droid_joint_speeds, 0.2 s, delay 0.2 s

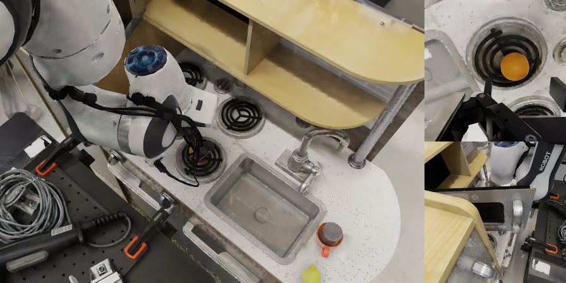R joints 2 44 -7 -127 -25 183 40, 554 -15 94, 19 -4 -98, 29 96 2, 68. Camera 239 -364 913, 37 34 -87, 68 -74 0

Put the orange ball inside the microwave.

[0.00, 0.00, -0.01, -0.01, -0.06, 0.01, 0.03, 0.22]
